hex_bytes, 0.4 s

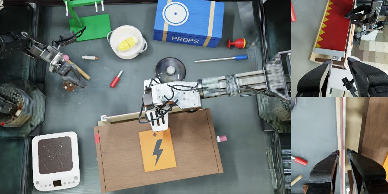R 8 843 135, -5 100 -1, 16 0 -99, 12. L -205 816 215, 80 30 -51, 26 -95 -15, 27. Camera 949, -1 98 21, 100 1 0

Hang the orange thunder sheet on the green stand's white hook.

809802761800800800D05800800800800800800958
